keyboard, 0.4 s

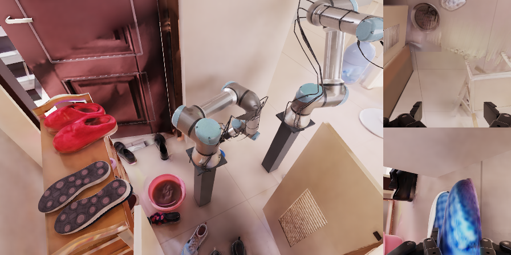R 180 1463 1064, -80 56 -22, 49 82 30, 47. L 838 533 550, 20 88 -44, 90 1 44, 88. Camera 1522, 0 76 65, 100 0 0

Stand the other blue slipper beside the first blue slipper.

R> x39
